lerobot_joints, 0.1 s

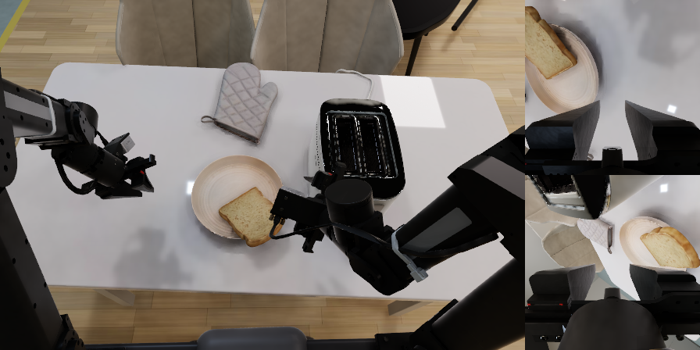R joints 30 96 11 53 9 -54, 295 -106 204, 77 29 -57, -64 34 -69, 48. L joints 7 119 65 -34 28 3, 339 222 141, 2 -42 -91, -9 90 -42, 30. Camera -7 4 791, 50 -4 -86, -5 -100 2
{"right_j1.pos": 30.0, "right_j2.pos": 96.3, "right_j3.pos": 10.9, "right_j4.pos": 53.1, "right_j5.pos": 8.7, "right_j6.pos": -54.4, "right_grip.pos": 57, "left_j1.pos": 6.8, "left_j2.pos": 118.8, "left_j3.pos": 64.5, "left_j4.pos": -34.5, "left_j5.pos": 28.3, "left_j6.pos": 3.0, "left_grip.pos": 35}

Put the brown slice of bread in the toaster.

{"right_j1.pos": 32.6, "right_j2.pos": 104.6, "right_j3.pos": 11.9, "right_j4.pos": 58.1, "right_j5.pos": 9.4, "right_j6.pos": -60.0, "right_grip.pos": 53, "left_j1.pos": 6.5, "left_j2.pos": 118.6, "left_j3.pos": 64.8, "left_j4.pos": -35.0, "left_j5.pos": 28.4, "left_j6.pos": 3.0, "left_grip.pos": 36}
